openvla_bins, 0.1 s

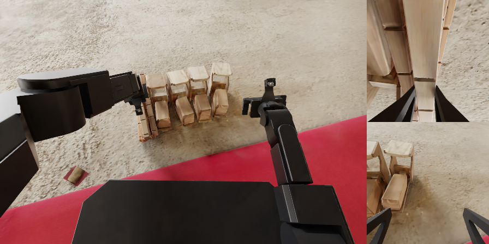R 294 -88 641, 8 -47 88, 99 -6 -12, 99. L -208 -93 770, -5 33 94, -96 24 -14, 25. Base. Camera 762, 1 -49 -87

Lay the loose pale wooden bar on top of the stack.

128 128 128 128 128 128 253 128 129 129 128 128 128 0 128 128 128
